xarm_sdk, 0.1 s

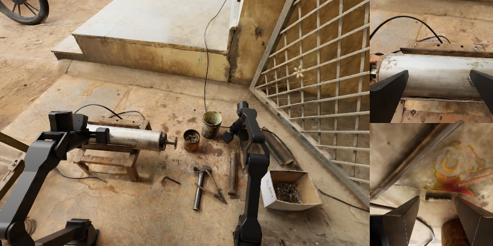R 520 -332 17, 19 18 -97, -70 71 -1, 50. L 346 302 272, 75 -2 -66, -3 -100 0, 86. Camera -68 -68 863, 62 0 -78, 1 -100 1
right.set_servo_cartesian([519.6, -331.6, 16.7, -179.7, 14.9, -135.2])
right.set_gripper_position(499)
left.set_servo_cartesian([346.2, 302.1, 272.4, 179.8, -48.9, -1.5])
left.set_gripper_position(850)

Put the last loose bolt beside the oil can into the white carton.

right.set_servo_cartesian([519.9, -331.6, 12.7, -179.9, 14.8, -135.2])
right.set_gripper_position(492)
left.set_servo_cartesian([346.3, 301.9, 272.4, 179.8, -49.0, -1.6])
